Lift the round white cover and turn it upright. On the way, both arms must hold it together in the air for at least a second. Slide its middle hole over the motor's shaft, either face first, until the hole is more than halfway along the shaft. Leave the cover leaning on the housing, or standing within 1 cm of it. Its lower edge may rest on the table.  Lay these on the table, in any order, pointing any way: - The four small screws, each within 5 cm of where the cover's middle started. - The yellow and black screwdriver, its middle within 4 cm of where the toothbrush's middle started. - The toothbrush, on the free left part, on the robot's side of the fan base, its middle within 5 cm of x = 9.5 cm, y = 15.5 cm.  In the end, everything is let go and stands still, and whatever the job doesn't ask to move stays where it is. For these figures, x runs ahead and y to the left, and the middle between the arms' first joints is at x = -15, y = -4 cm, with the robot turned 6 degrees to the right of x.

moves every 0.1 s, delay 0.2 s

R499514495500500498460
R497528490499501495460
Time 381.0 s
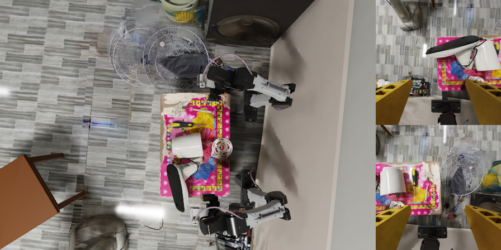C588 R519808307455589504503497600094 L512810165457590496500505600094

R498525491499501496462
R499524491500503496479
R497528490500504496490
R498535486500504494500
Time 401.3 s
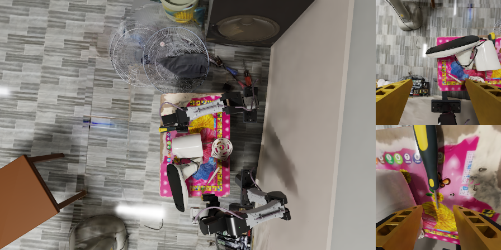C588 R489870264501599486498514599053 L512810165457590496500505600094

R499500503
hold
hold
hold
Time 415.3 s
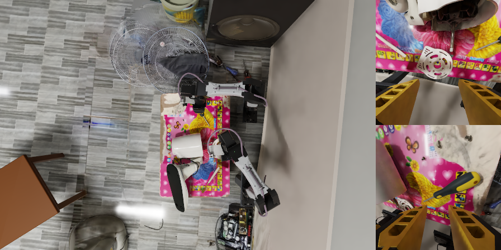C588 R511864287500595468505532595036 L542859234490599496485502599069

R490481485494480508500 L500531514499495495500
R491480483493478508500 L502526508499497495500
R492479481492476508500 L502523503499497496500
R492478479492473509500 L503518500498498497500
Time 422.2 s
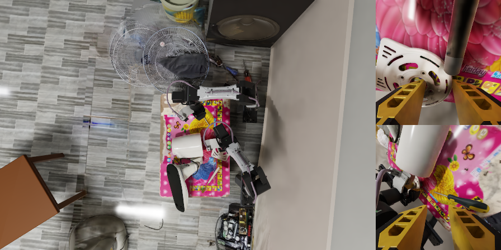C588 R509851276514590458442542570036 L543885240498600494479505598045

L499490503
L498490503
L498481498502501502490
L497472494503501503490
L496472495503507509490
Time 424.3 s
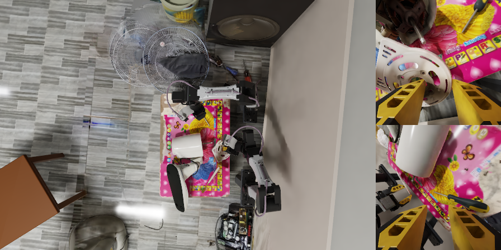C588 R509851275514590458442542570036 L548875239440580509538518591045

R533482467497488502500 L492489498492515522490
R532481469496489502500 L492490498493513521490
R532484468496488502500 L493490498493512520490
R533486467496488501500 L493491497493512520490
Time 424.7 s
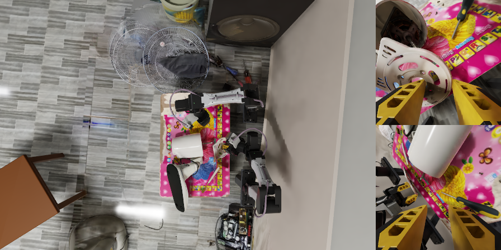C588 R515847266518590460434541562036 L548874242429568520549528583045

R534486468495488501500 L494491498493511519490
R525490479496493500500 L494492495493508515490
R523493483496494500500 L494492496493507515490
R522496483497495499500 L495492498494507514490
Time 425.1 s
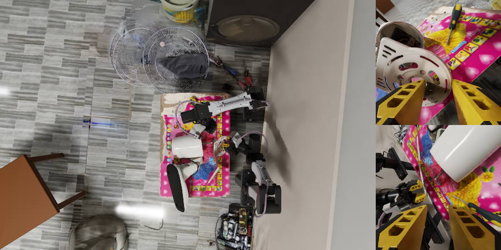C588 R523843256521589460424541551036 L548873243424558528555536575045

R523496481497494499500 L496493498494507514490
R520495483497496500500 L496495496494506513490
R518496487497497500500 L496496495494505512490
R514497492497498499500 L496498493493503510490
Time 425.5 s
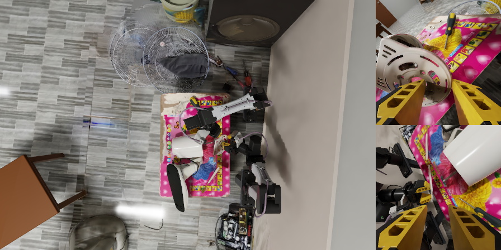C588 R528842251524589461421541545036 L548871245421551534558542570045

R511499493497499500500 L496499494493502509490
R511502493 L496499495495502509490
R512503492497498500500 L497499496495502509490
R512502492497498500500 L497500494494502509490
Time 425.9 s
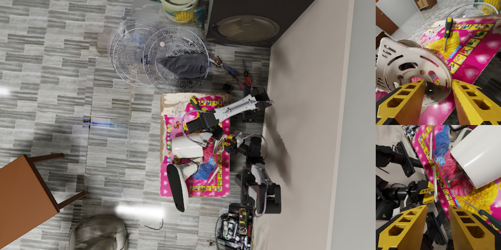C588 R530842248525588461420542543036 L548871245420547537558546567045

R511502492497498500500 L497500494495502508490
R510501493 L497500494495501507490
R508500495 L497501493495500506490
R507499497 L497501494496499505490
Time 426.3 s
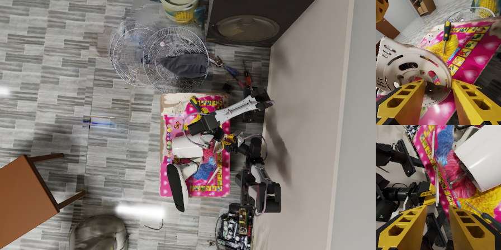C588 R532843246526588461419542541036 L548870246420544540559549564045

R506499498 L497500494496499505490
R507499498 L497500494497499505490
R506499498 L497500495498499504490
R505498498 L498500496498499503490
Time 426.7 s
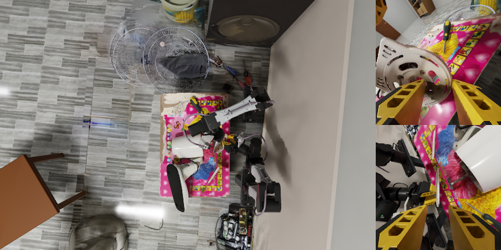C588 R532843246526588461419542541036 L548870246419543540558552562045

R503499499 L499500498
hold
hold
hold
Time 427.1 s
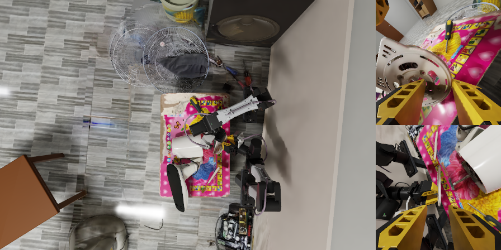C588 R534843245526587459419543540036 L547870244417541538556555562045

hold
R502507500500500501488
R505512500500500501487
R507513501501500500494
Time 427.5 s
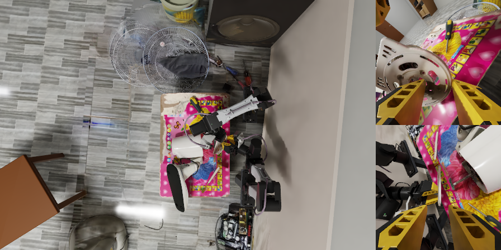C588 R534843245526587459419543540033 L547870244417541538556555562045

R506511500
R503509498
R503508497
R502508497
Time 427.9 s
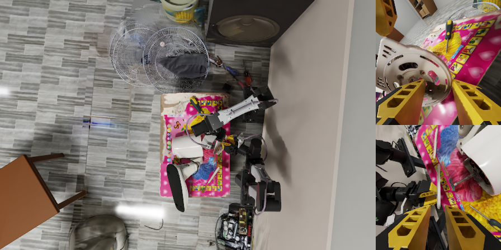C588 R536847245525587459418542539024 L547870244417541538556555562045

R503508498
R502508498
R502506498
R501503499
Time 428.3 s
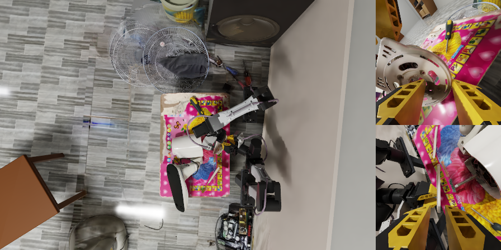C588 R536850244525587459418542539024 L547870244417541538556555562045

hold
hold
hold
hold
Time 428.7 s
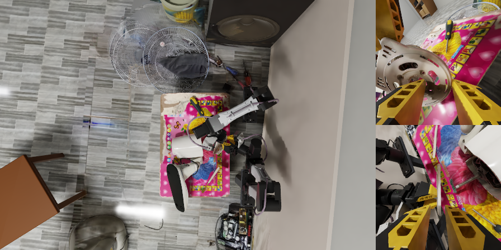C588 R537851243526587459419542540024 L547870244417541538556555562045

hold
R500501501500500500476
R500501501500500500476
R501501501500500500493
R501501501500500500493
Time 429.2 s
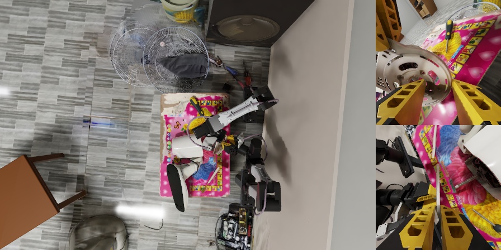C588 R537851243525588459419542540007 L547870244417541538556556562045

R501500500500500500493
R500500500
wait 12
L501500501500500499522
L501501502500500499522
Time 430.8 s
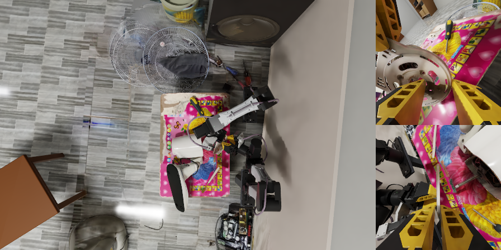C588 R537851243525588459419542540008 L547870244417541538556556562045

L501500502500500500515
L501499502
L504497499
L507495497
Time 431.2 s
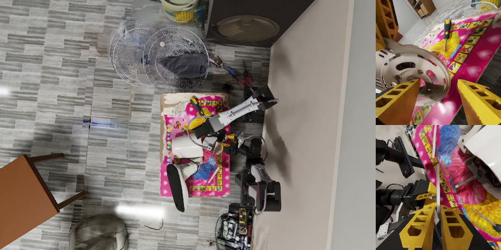C588 R537851243525588459419542540008 L548871245418542539557555561066

L512490494503497500500
L515484492505496500500
R498502502496500500493 L511485496511490499500
R497505504493499500493 L504485502517484498500
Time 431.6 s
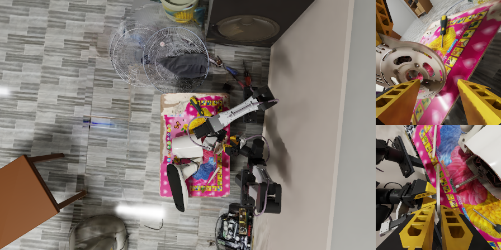C588 R537851243525588459419542540008 L552873242419545538559559555066

R496509506488499500493 L498490505520479498468
R495509508483499500493 L495496503520476497468
R495509508478498499493 L494497503521475497486
R496508507475497500493 L494496505523475497500
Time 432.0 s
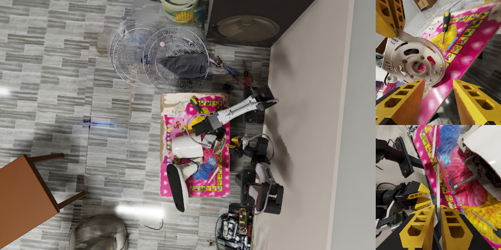C588 R536854245525585454418544537008 L554873241417547531554554564042

R495508505472496500493 L494496507524475498500
R496510504471496499493 L494496507524475498500
R495511503470496500493 L494497506524475498500
R494510503470496501493 L494497507524475498500
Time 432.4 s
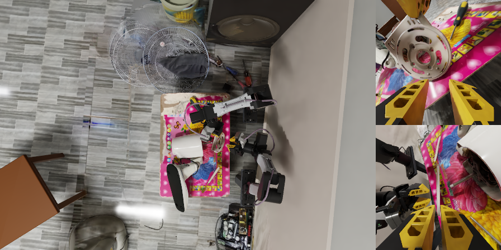C588 R534858250526573437419552526008 L553875241414549516540544580035

R493509503470497502493 L493499506523475498500
R493509504470497502493 L492501506523475498500
R494505502478498504493 L494500505518482499500
R489505501481499506493 L495501505517483499500
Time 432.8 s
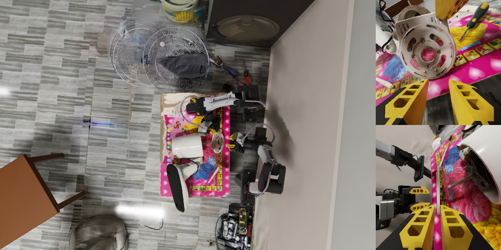C588 R533863252531553421420560509008 L552876241414550503521530593035

R487504501484500507493 L495502504514483499500
R487506502486501504493 L495502504513485499500
R487505501490502504493 L495502504512487499500
R486506500493502505493 L495501503510488499500
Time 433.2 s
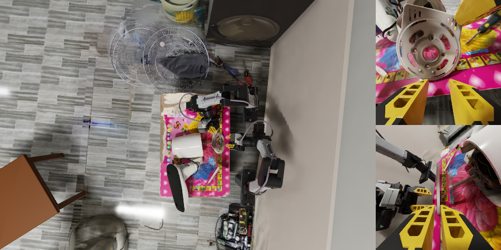C588 R533866253533538414421561496008 L551878241415553495506518598035

R486507500495501503493 L495502503509488499500
R488508501496501502493 L496502503507490500500
R490507502497501502493 L496502502507491500500
R492506503 L495503502507490501500
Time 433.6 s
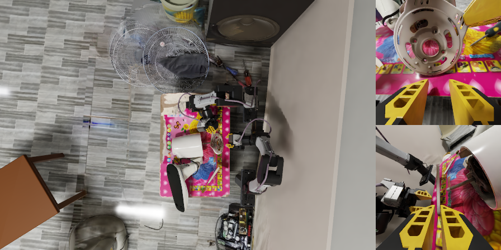C588 R531867252532532411420559492008 L550879242418556490495510599035

R493506503 L495501502505492501500
R493506503 L495499502504495502500
R493507503 L496497502502497502500
R495506503 L496497502501498503500
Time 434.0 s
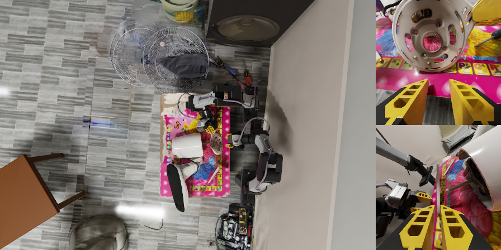C588 R531867252531530410419558491008 L550881242420559487487505599035

R497505502 L496497502501499503500
R498504502 L495497502501499503500
R499504502502498502493 L496497501
R500504502502498502493 L496497502
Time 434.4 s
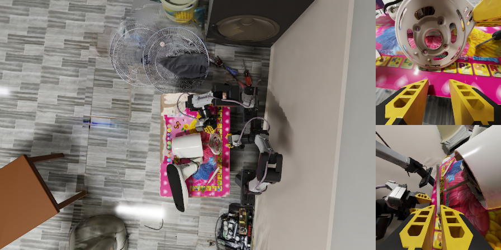C588 R529867252530529409420559492008 L550881242420559486486504599035

R501503501 L497497501
R501503501 L498497501
R501503501 L499498501
R502503501
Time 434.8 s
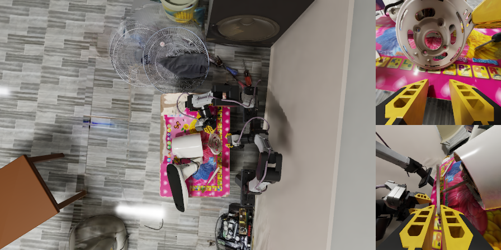C588 R529867252530529409419559492008 L549880242420558486485503599035

R502503501
R502503501
R501503501
R502503501
